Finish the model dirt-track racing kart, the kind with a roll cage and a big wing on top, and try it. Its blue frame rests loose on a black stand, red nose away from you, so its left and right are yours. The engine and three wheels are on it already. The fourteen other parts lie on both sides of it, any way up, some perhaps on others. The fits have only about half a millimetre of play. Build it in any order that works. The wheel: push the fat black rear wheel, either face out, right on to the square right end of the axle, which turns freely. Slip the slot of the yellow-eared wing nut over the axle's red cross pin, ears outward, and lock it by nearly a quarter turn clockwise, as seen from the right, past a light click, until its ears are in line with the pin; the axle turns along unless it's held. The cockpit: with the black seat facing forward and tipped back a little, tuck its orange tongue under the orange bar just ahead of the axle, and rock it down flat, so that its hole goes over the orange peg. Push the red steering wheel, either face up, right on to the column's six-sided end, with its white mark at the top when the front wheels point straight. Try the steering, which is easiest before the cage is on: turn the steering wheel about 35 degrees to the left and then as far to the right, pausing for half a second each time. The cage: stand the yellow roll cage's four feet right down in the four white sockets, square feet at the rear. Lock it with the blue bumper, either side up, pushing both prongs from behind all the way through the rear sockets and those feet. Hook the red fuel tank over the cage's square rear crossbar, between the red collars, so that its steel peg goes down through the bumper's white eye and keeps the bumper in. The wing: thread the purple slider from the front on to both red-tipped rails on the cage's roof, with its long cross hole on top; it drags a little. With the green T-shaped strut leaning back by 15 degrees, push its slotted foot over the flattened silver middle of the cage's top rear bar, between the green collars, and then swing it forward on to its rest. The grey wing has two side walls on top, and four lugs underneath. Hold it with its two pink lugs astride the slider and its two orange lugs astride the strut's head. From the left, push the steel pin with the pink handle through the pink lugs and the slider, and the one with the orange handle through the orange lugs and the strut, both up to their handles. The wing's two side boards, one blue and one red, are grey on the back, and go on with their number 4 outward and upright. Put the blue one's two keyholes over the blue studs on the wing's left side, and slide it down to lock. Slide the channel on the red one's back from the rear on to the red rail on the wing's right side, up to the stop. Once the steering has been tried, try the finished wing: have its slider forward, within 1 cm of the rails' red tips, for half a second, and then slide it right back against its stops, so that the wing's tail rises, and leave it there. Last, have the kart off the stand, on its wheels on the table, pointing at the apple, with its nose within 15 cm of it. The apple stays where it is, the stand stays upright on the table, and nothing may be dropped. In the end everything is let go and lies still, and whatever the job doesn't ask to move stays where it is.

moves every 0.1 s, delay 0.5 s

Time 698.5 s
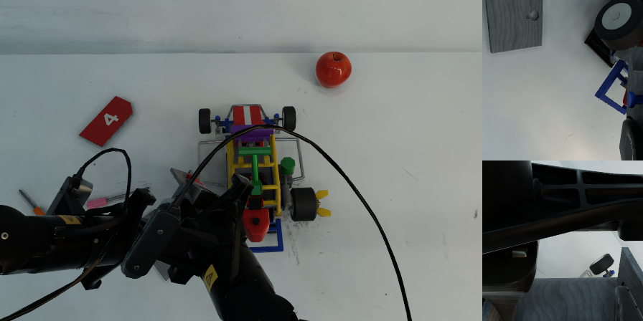C557 R482612310460541582554438557023 L472630301552578534555439556005

hold
hold
L500500499500500500514
L500500499500500500510
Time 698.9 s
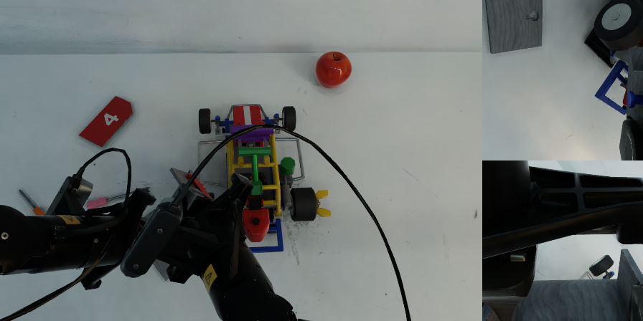C557 R482612310460540582555439557005 L472630301552578534555438556005

L494492496500500500506
L488484493
L484477489
L482474488
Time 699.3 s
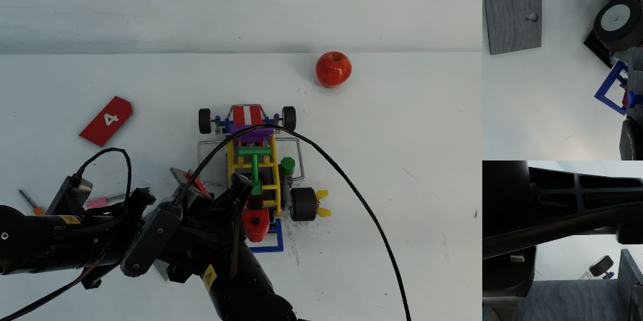C557 R482612310460540583555439556005 L472630301552578534555438556006

L486481492
L491490496
L494495499
L495497500
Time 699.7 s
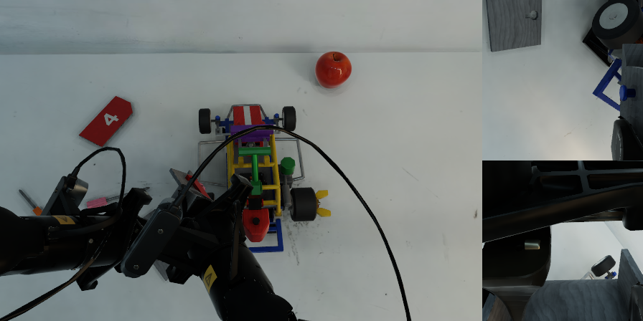C557 R482612310460540582555439557005 L471627300553578534555438556015

L496497500
L496497500
L496497500
L498498500
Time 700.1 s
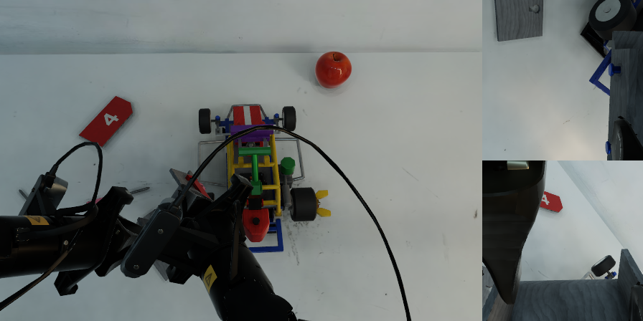C557 R482612310460540582555439557005 L468622297554578533554438557015

hold
hold
hold
R512490500500507502496 L504496507499498496500
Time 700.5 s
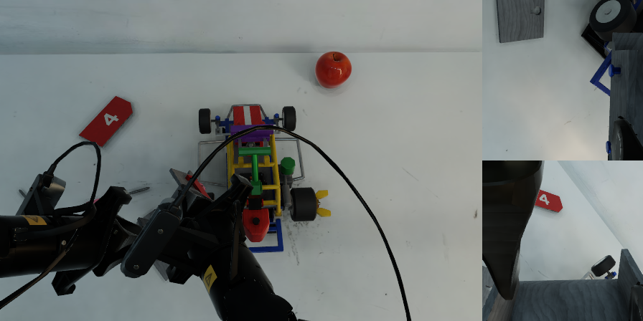C557 R482612310460540582555439557005 L467622297553578534555438556015

R524480500501513504496 L507492513497496492500
R524480500501513505496 L507493513497496492500
R527477501499515508496 L509493516496495490500
R530476503498518511496 L510491519495494488500
R534475507496520514496 L512489523494493486500
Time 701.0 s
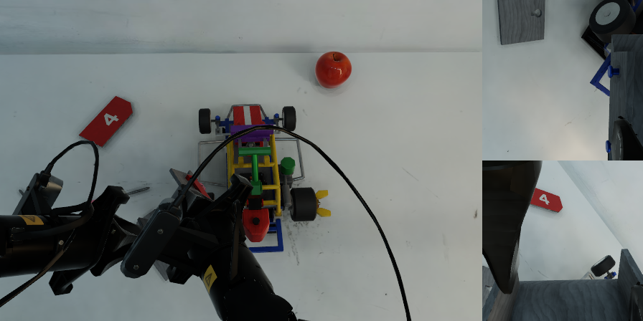C557 R482612310460540582555439556005 L467621297553578534555438556015

R535475510496521516496 L512488524494493486500
R533479513495520518496 L512488524494493485500
R532482517495519519496 L511488524494493485500
R530485521495518520496 L511488525494493485500
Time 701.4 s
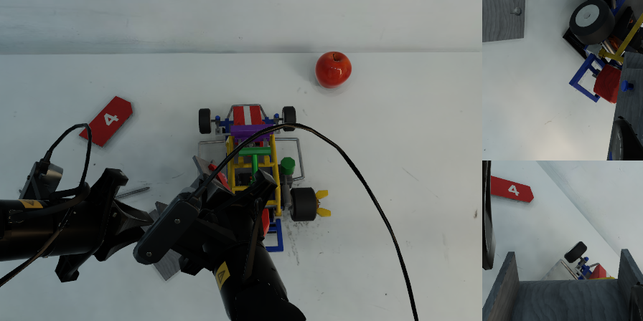C557 R490606311472538588564439547005 L468618302557574536547435559015

R527486524496517521496 L511488525495493485500
R524489528496516523496 L510487525495493485500
R522492531497514523496 L510487526495493485500
R518500535498512522496 L509488525494494485500
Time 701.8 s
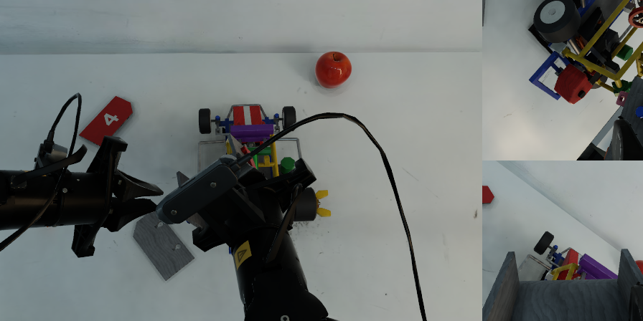C557 R500600315485538591581451533005 L472614310565567537532432566015

R513506538499509521496 L508489524495494486500
R506507531499506518496 L506492518496495489500
R499512525499502514496 L506494515496496490500
R495515520499500511496 L505494515496496491500
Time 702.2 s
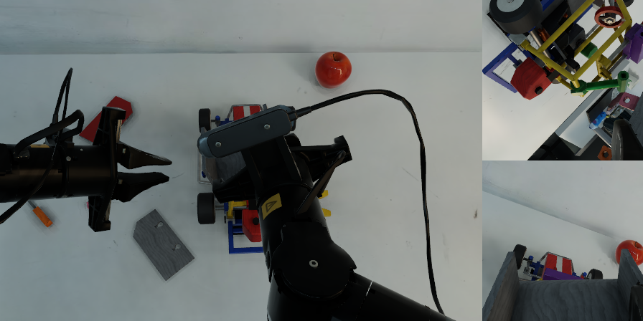C557 R510595324495539592594471517005 L475609318571558540517431570015

R494517517500499509496 L504495514497496492500
R495515515500499507496 L503496513497496493500
R496513512500499505496 L502497511498497494500
R496510508500499504496 L503497511497497494500
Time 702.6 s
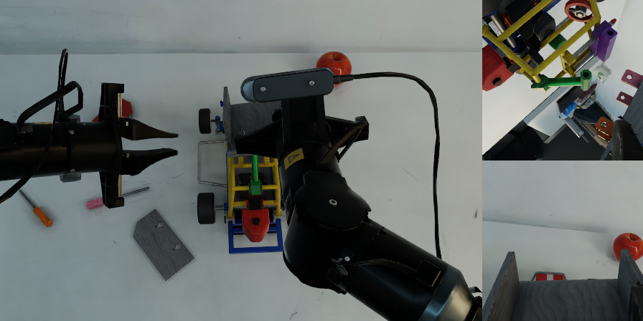C557 R516597336499540592599490505005 L477605325576549542503433574015

R497509504 L503498511497497494500
R497509501 L503498511497497494500
R497509500 L502497511498497494500
R497508500 L502497512498497494500
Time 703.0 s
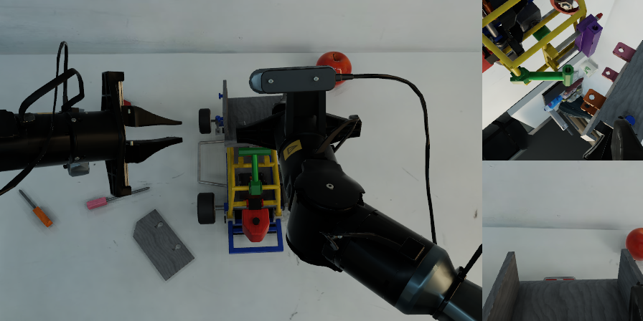C557 R515602340496540591600497505005 L478603328578546543497434575015

R496507500 L502498511498497495500
R496505501 L501500509498498496500
R496504501 L500501507499498498500
R496502500 L500501505
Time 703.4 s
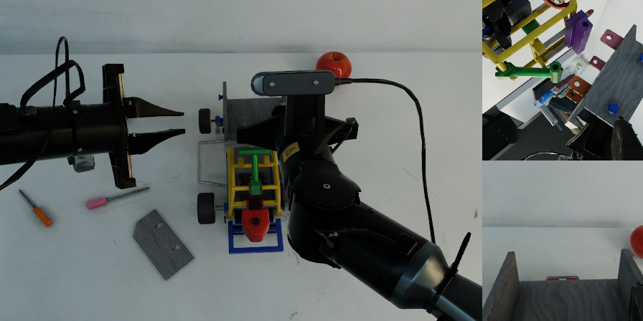C557 R515604341496540591600499505005 L479602330579543544492436577015

R496502500 L500501504
R496502500 L500502504
R496502500 L500502504
R497502500 L500502504
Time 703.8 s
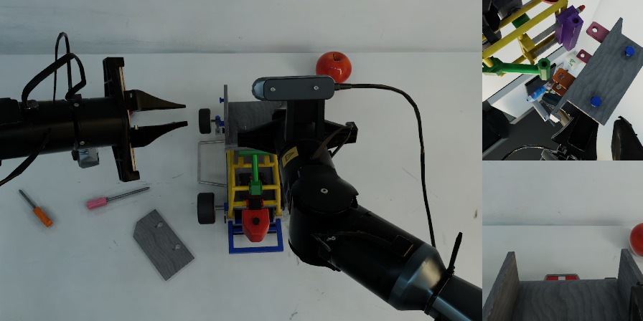C557 R515606341496540592600499505005 L480601332580540544489437577015

R498501500 L501502502
hold
hold
hold
hold
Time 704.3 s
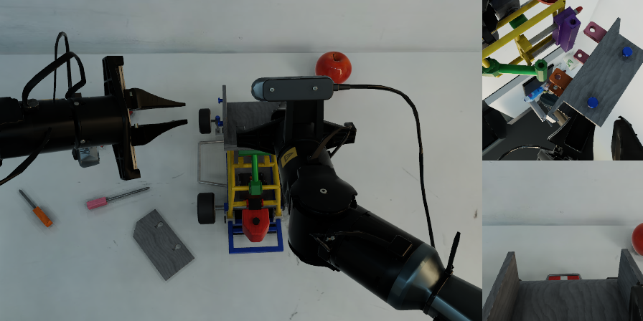C557 R515606341495540591600500505005 L479601333580540545487438577015

R501502500500500503496
R503504499500501506496
R505505499500502508496
R507503499500503509496
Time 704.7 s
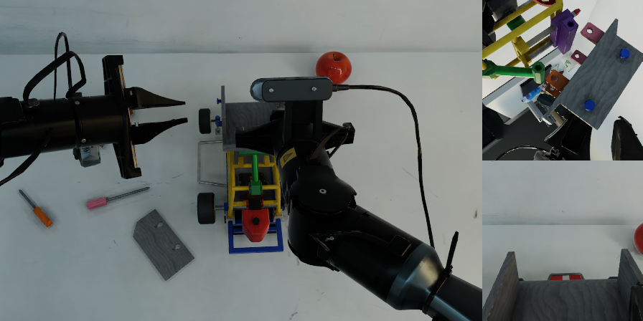C557 R514606341495540591600500506005 L479601333580539546486438577015

R506504499500502506496
R505504499500501503496
R503504499
R502504499
R501504499
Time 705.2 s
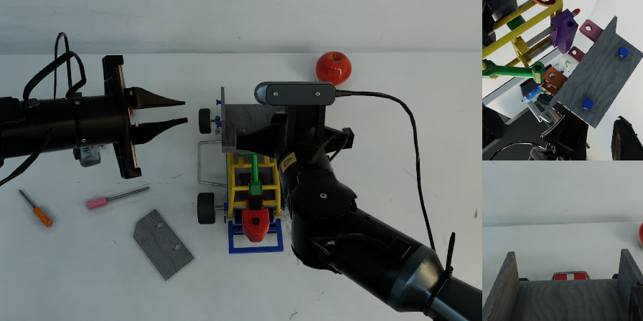C557 R515608341493540592600507505005 L479601333580539546486438577015

R500504499
R499503499499500497496
R498502499499499495496
R498502500499499493496
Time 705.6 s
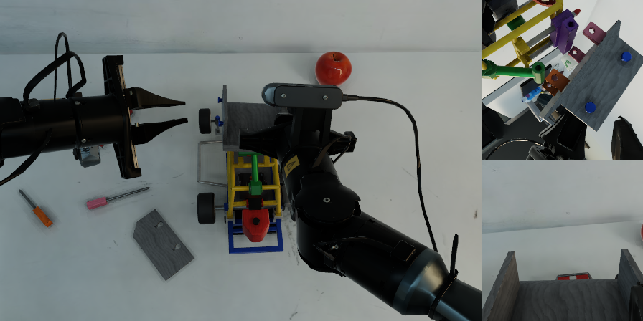C557 R515608341492539592599510504005 L479601333580539546486438577015

R498502500499499492496
R499504499499500494496
R500505499499500496496
R501507498
R502509498
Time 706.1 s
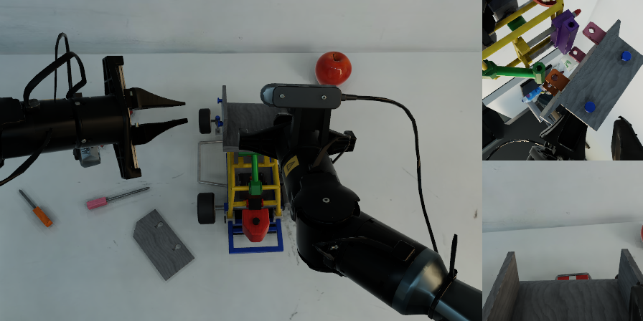C557 R515608341492539592600508505005 L479601333580539546487438577015

R502510498
R502511498
R502510498
R502510498498501499496
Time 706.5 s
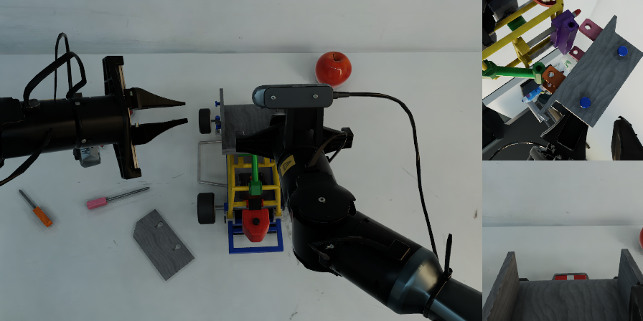C557 R514608341492539592600503507005 L479601333580539546487438577015

R502510498497501498496
R502510498497501498496
R502510498498501498496
R502509498
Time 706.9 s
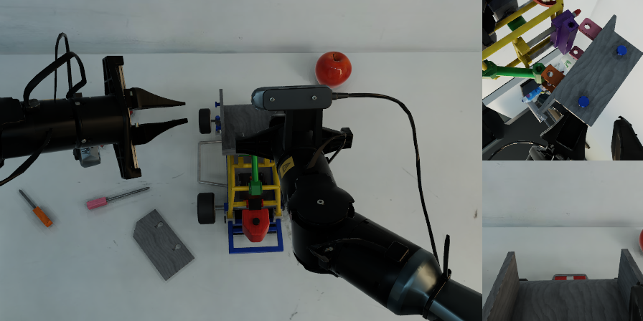C557 R514608341492538592600502508005 L479601333580539546487438577015

R500500500500500500496
hold
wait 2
R501501499498501499496
R502502499497501498496
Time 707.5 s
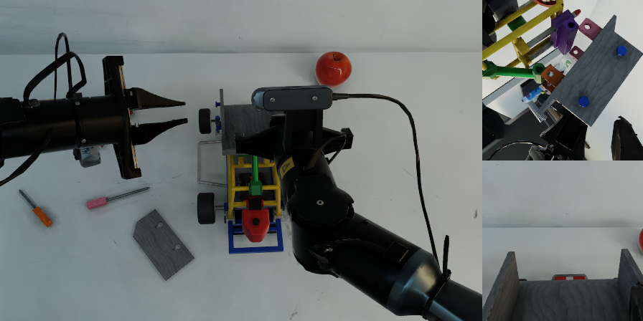C557 R514608341493538592600502507005 L479601333580539546487438577015

R502504498
R500507498
R500509498
R500509497
R500510497
R500510497
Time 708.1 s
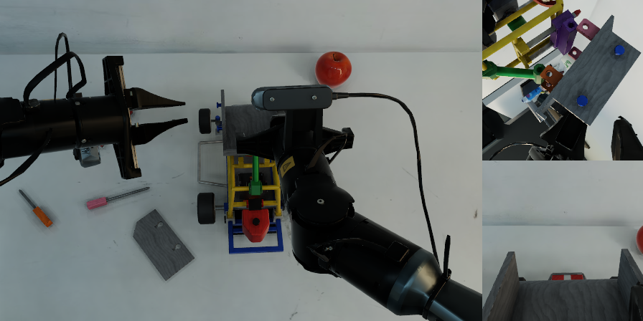C557 R514608341493539592600500507005 L479601333580539546487438577015

R499510497
R499510497
R499510497
R499510498
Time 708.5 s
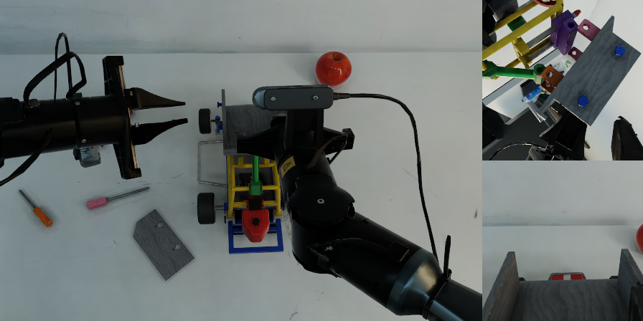C557 R515608341494538592600502506005 L479601333580539546487438577015

R499510498
R499510497
R499510497
R499506498
R500501499
R499502498
R498502498498501498496
R499494502
R500488504503500501496
R500489505503499501496
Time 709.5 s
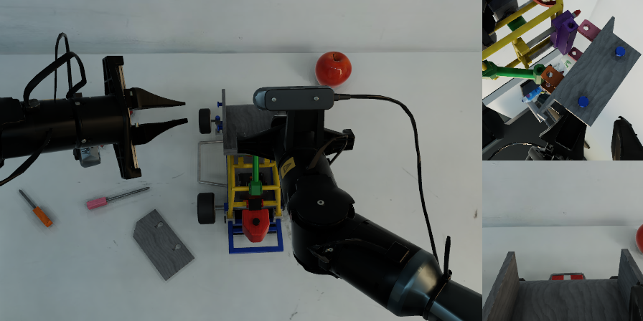C557 R515608341494538592600502506005 L479601333580539546487438577015

R501489505503498501496
R500489503503499501496
R501489503
R501488502
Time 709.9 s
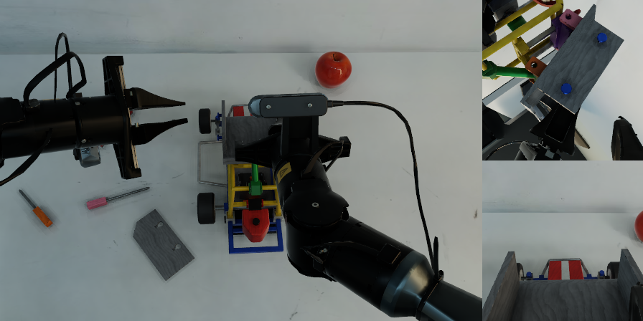C557 R514612339495542590600499506005 L479601333580539546487438577015

R500488501503500501496
R499488501
R499488501503499501496
R500488503
R500488503
R500488503
R500488503
R500488503
R500489503
R499489502
R499490502
R500491502
R500492501
R501494501
R501496500
R501498500
hold
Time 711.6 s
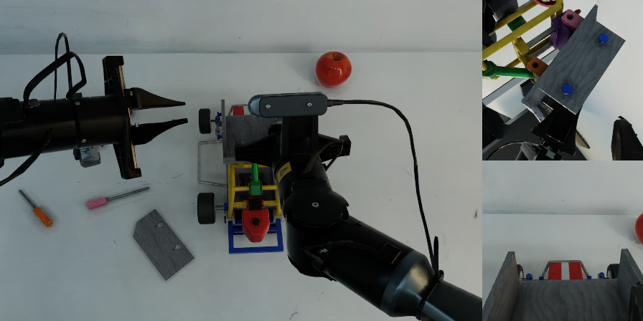C557 R514612340495542591600499506005 L479601333580539546487438577015

hold
hold
R500503500
R500506499
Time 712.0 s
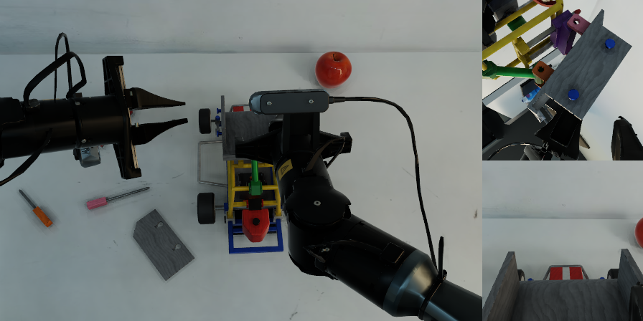C557 R514610340494541591600500506005 L479601333580539546487438577015

R500506499
R500507499
R500507499
R500507499
R500507499
R500507499
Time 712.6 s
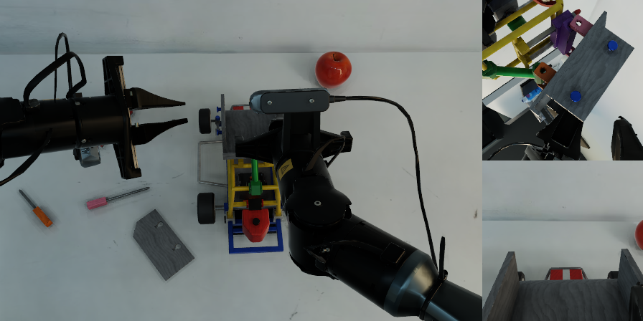C557 R514610340494540592600500506005 L479601333580539546487438577015

R500506499
R499504499
R499503500
R499502500
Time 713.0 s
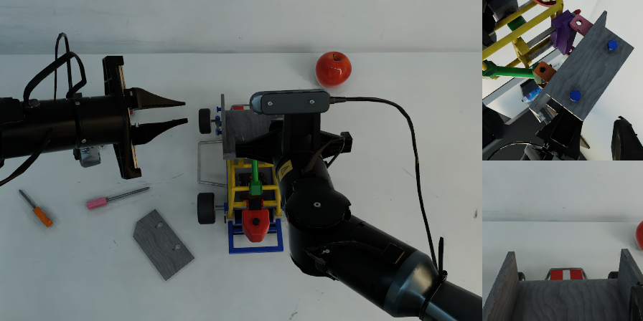C557 R514610340494539592600500507005 L479601333580539546486438577015

R499502500
R499502500
hold
hold
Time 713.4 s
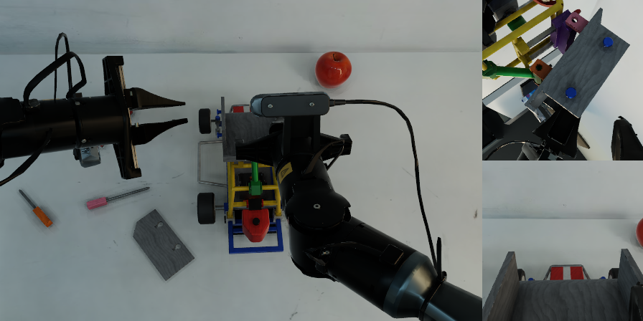C557 R514611340494540591600500507005 L479601333580539546486438577015

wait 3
L499503499501502503500
L498506497502504507500
L498508496504505510500
L498508495505506511500
L497511493506509515500
L497514491508512518500
L495517490509514520500
L494520490509514521500
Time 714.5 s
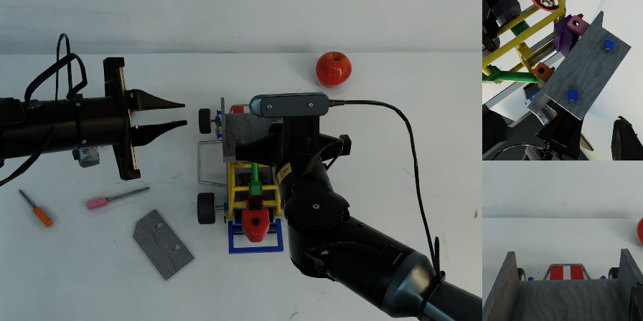C557 R514611340494540591600500507005 L479603333579542545489437577015

L492520491509514521500
L491520492509515521500
L490520492509515521500
L490520492508515521500
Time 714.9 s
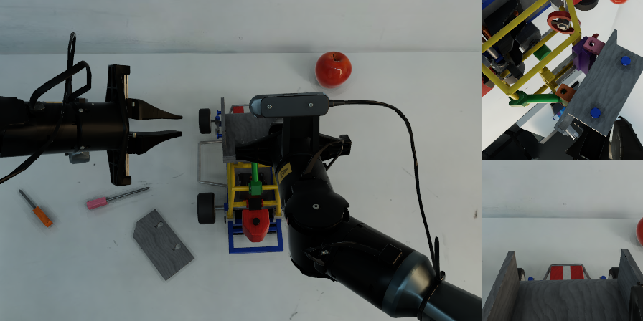C557 R514611340494540591600500507005 L477607331575551542506432573015

L489520492508516521500
L488520493508516521500
L486519493508516520500
L485519494508516520500
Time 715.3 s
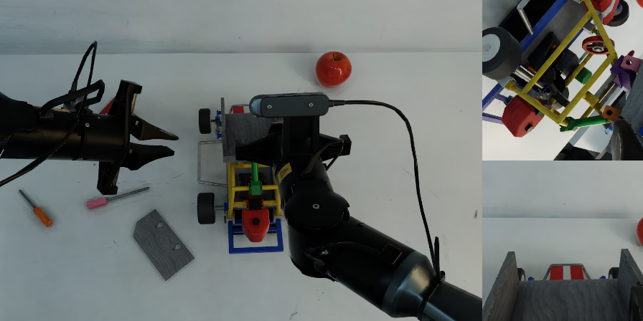C557 R514611340494540591600500507005 L474614329568564536532430564015

L485519493507517520500
L485520493506517520500
L484520493506518520500
L483520493505518520500
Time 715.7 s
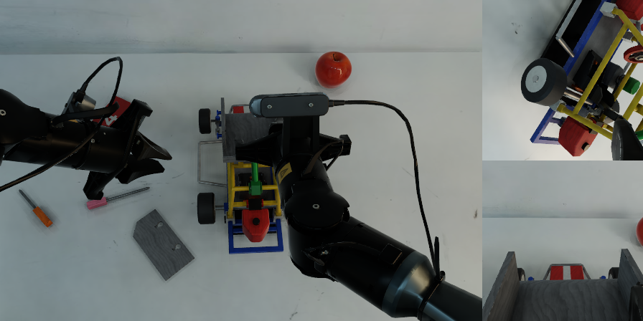C557 R514611340494540591600500507005 L470620326558575531557435551015

L482519493505518519500
L482518493505518519500
L482517494504518519500
L481515495505518519500
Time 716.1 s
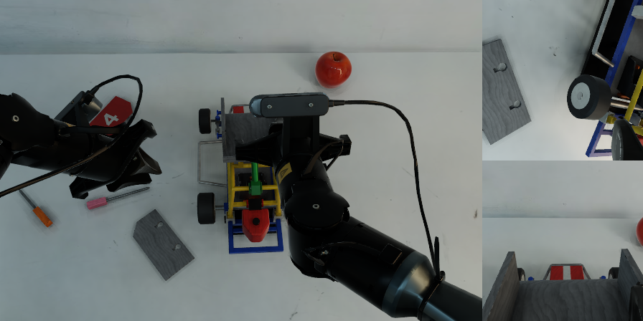C557 R514611340494540591600500507005 L466626324547584528577446534015

L481514497505518518505
L481514497504519518505
L487508499503513513500
L488506500503512512500
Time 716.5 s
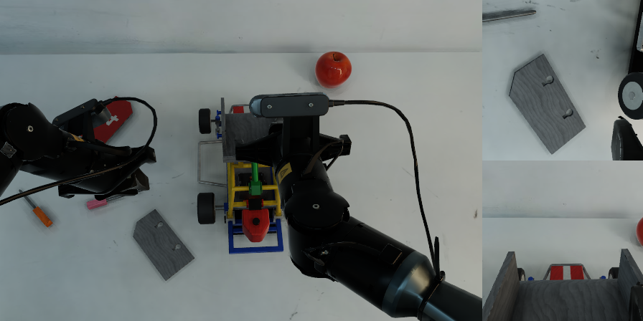C557 R514611340494540591600500507005 L460632322533592523592464512015

L489507500503511511500
L488507500503512511500
L491505500502508508500
L492503501502508507500
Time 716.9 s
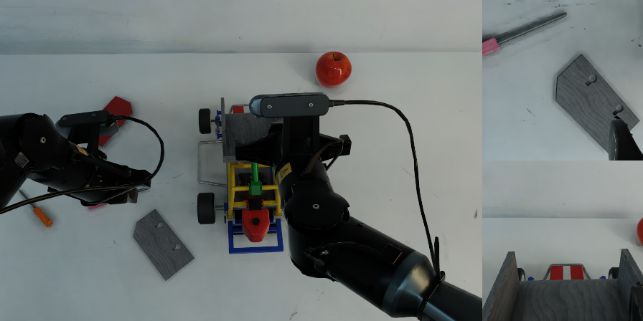C557 R514611340494540591600500507005 L455636320522595521598479494019

L492503501502508508500
L492504501502509509500
L491505500502509509500
L492504501502508507500
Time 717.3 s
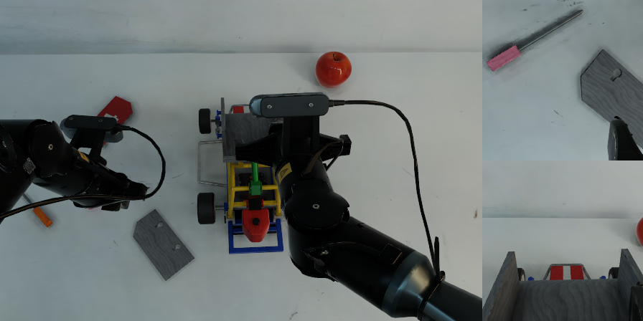C557 R514611340494540591600500507005 L452639319514597521598489482019

L495502501501505505500
L497500502501502503500
L498499502
L499499502
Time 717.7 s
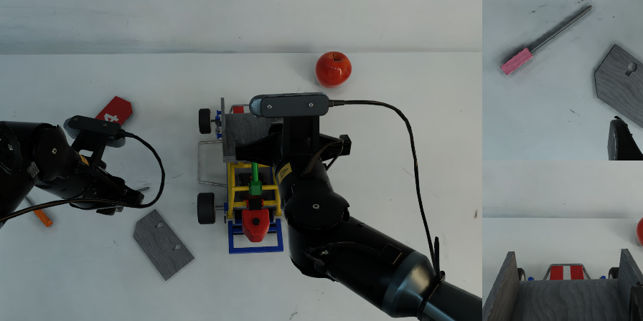C557 R514611340494540591600500507005 L450640319509597520596496473019

L499499502
L500499502
hold
hold
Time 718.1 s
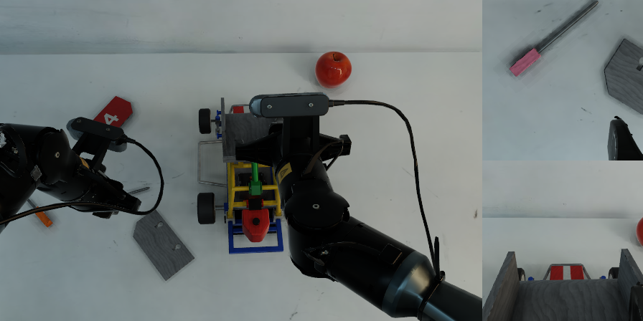C557 R514611340494540591600500507005 L448641318507598520595500469019

L500499502
hold
L494502500501506505500
L488505499501513510500
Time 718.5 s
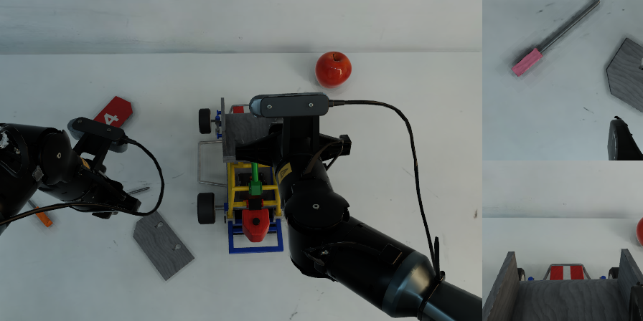C557 R514611340494540591600500507005 L448641318505598520595501468019

L484508498501518514505
L482510497500520516505
L482510496499520516500
L482509496499521516500
L483509496498521516500
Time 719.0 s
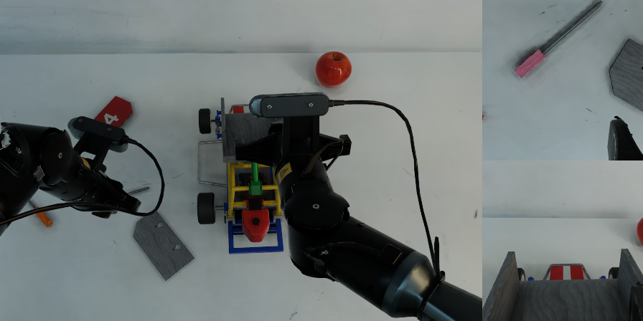C557 R514611340494540591600500507005 L447641319504598521594504466019

L483508497498521516500
L483507498497521516500
L483507498497521516500
L483507497496521516500
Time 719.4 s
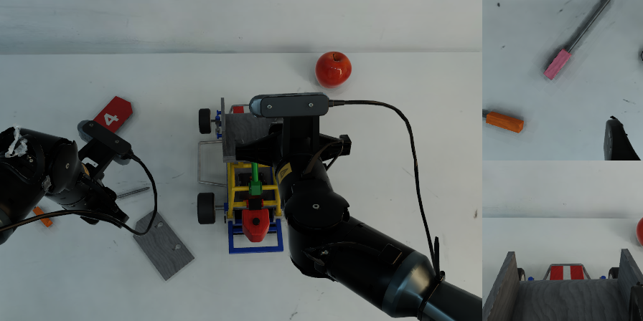C557 R514611340494540591600500507005 L442643319492597522583519447024

L484508497496520515500
L485507498496520515500
L485507498496521515500
L485507499495521516500
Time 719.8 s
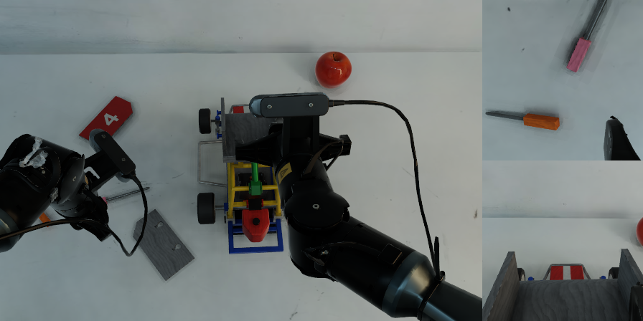C557 R514611340494540591600500507005 L437645318480595524564531429024

L485507499494521516500
L486506499494521516500
L486506499494521516500
L487507499494521515500
